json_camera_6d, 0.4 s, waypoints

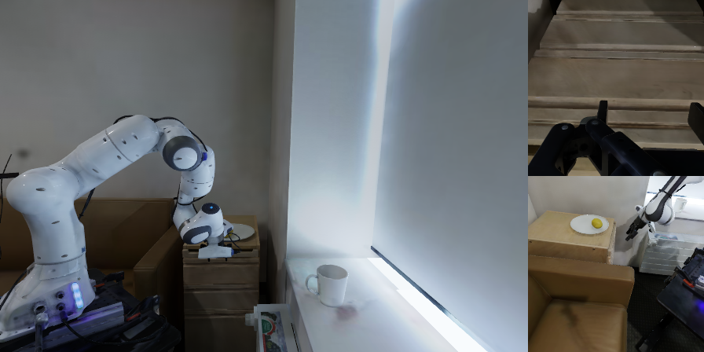R -218 395 1234, -3 79 61, -100 0 -5, 77. Camera 732, 2 -99 -13
{"arm": {"position": [-0.218, 0.395, 1.234], "rotation": [0.037, 0.612, -0.790, -0.999, 0.000, -0.046], "gripper": 0.077}}

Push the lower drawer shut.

{"arm": {"position": [-0.231, 0.379, 1.199], "rotation": [0.046, 0.585, -0.810, -0.998, -0.010, -0.065], "gripper": 0.076}}
